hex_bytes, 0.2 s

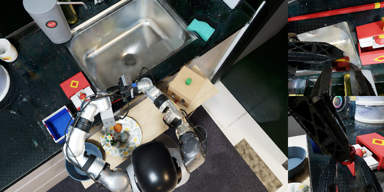R -162 978 317, -96 -5 -26, -26 1 97, 23. L -166 960 310, -14 88 46, -96 -1 -27, 23. Camera 1070, 0 95 30, 100 0 0

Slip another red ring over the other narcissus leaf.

7EC7F67FC80E7FA816FFF801801804800800800832
